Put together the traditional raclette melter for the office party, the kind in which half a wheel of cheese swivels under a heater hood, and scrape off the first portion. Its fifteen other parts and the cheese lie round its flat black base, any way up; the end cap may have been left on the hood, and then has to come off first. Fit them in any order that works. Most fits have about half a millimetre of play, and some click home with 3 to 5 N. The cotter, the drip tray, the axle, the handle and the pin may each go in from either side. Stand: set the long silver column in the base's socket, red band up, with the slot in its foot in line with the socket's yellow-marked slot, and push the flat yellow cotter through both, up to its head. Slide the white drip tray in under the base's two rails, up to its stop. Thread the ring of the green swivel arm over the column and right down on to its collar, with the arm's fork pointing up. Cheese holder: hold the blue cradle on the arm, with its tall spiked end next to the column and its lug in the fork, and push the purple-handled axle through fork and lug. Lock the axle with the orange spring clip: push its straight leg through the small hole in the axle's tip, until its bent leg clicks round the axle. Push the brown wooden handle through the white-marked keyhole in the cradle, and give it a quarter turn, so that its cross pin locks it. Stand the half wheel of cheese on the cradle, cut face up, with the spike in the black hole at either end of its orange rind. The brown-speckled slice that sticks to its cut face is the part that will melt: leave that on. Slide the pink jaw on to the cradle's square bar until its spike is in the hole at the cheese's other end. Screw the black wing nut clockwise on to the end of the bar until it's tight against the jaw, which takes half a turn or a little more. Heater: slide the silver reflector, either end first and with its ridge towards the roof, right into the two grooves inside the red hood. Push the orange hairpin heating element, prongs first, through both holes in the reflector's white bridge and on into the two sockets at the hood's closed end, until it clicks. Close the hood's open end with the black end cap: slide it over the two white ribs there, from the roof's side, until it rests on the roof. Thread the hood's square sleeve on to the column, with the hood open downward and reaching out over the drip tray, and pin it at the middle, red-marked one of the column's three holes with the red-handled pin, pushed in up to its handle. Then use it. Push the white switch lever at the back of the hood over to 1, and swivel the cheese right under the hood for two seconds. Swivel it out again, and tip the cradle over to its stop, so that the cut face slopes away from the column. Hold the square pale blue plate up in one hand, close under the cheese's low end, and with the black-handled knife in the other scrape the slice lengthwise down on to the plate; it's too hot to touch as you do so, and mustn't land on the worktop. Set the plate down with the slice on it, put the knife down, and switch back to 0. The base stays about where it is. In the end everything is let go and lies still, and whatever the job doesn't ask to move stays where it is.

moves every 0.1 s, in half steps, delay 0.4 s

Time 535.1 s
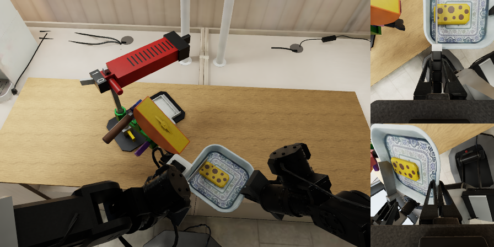C559 R536652297457584532568553449002 L498644295535582545579500439014

L494486504
L494484504
L494484504
L494486504
L494486504
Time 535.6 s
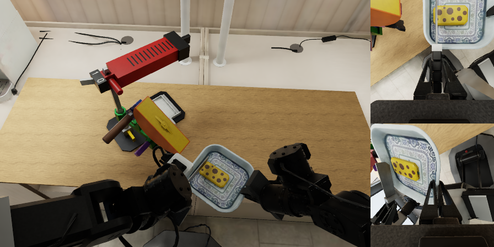C559 R536652297457584532568553449002 L498643295534582545579500439014

L496486502
L496486502
L496486502
L496486504
L496492504
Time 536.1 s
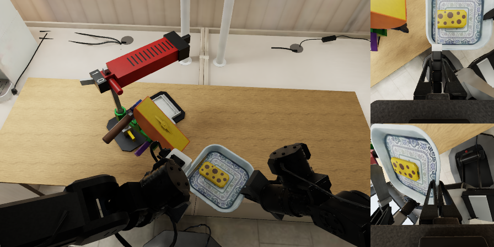C559 R536652297457584532568553449002 L497639295534582545580500439014

L496498502
hold
hold
L496502500
hold
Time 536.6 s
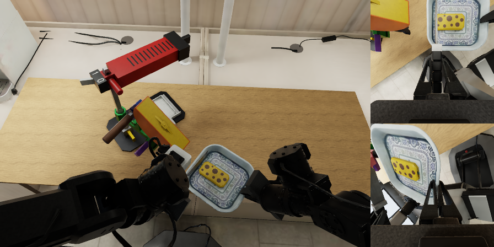C559 R536652297457584532568554450002 L497636296535582545580500439014

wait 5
R505512510500506498498 L498470500
R510524521500510498498 L496440502
R509524515498508498498 L502448504
R509526513496508498498 L488450505502498498490
R509526515498510498498 L470448504
R509526517498510498498 L468438506502496500490
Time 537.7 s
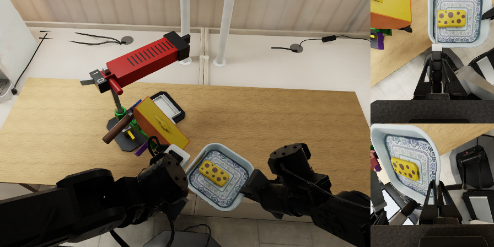C559 R536653299457583535566555449002 L496632295532583544580501439014

R511526515498508498498 L458442507502496500490
R511526517498510498498 L446454506500496502490
R511528517498510500498 L436458506502494502490
R507520510498506500498 L460472505
R509520509498506498498 L458480501500496502490
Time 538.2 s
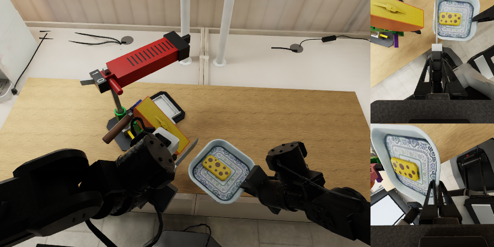C559 R538658303460584536563554444002 L489619296531583546580503441014

R509522513498508498498 L444486500498496506490
R511526517498510498498 L428484501498492506490
R509520509498506498498 L454484501
R509520509498506498498 L452492499500494502490
R509522513498508500498 L440496498498494506490
